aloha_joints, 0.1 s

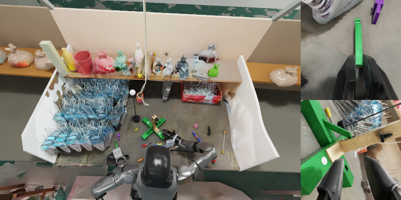R joints -88 -68 117 -12 5 -14 -35, 295 -31 88, 49 86 -17, 42 -6 91, 27. L joints 38 61 -15 -40 -59 -16 55, 162 272 10, 73 40 -55, 48 -88 1, 10. Camera -134 31 1120, 56 4 -83, 7 -100 1
[0.671, 1.070, -0.265, -0.694, -1.024, -0.275, 0.968, 0.12, -1.538, -1.182, 2.047, -0.218, 0.096, -0.252, -0.614, 0.33]

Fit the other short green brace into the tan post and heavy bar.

[0.713, 1.109, -0.222, -0.746, -1.045, -0.281, 0.991, 0.00, -1.538, -1.182, 2.047, -0.218, 0.096, -0.252, -0.614, 0.34]
